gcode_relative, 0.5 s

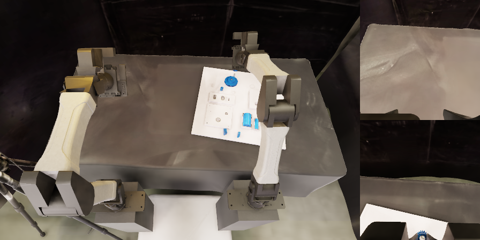R 569 -246 75, 74 0 -68, -1 -100 0, 12. L 333 248 212, 72 0 -69, 0 -100 0, 73. Camera -145 14 821, 51 0 -86, -1 -100 -1

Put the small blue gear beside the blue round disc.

T1 G91 G1 X0.2 Y0.5 Z-0.5 A0.0 B0.0 C0.0 S0.0
